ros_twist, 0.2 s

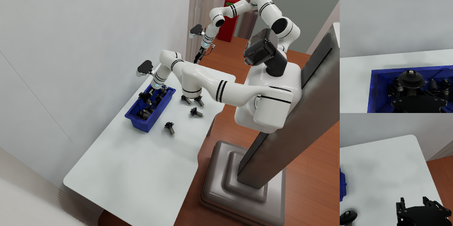R 387 -368 162, 24 -11 -97, -27 -96 4, 52. L 531 83 174, 43 6 -90, -6 -99 -10, 26. Camera 127 691 971, 25 -56 -79, -92 -40 0

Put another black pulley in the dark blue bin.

right_twist: {linear: {x: 0.000, y: 0.000, z: 0.000}, angular: {x: 0.00, y: 0.00, z: 0.00}}
right_gripper: {position: 0.051}
left_twist: {linear: {x: -0.008, y: -0.054, z: -0.005}, angular: {x: 0.15, y: -0.03, z: -0.26}}
left_gripper: {position: 0.000}
